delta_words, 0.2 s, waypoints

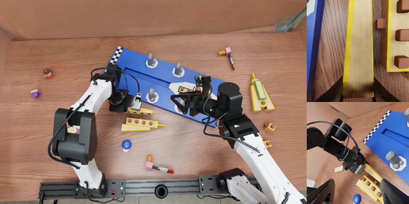R 85 653 268, -80 37 47, 58 68 46, 57. L -124 856 297, 25 97 -5, -17 0 -98, 32. Camera 909, 0 93 36, 100 0 0

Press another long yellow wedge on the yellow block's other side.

R open 1 L left 1 down 5 near 3 tipnear 1 cw 1 close 14
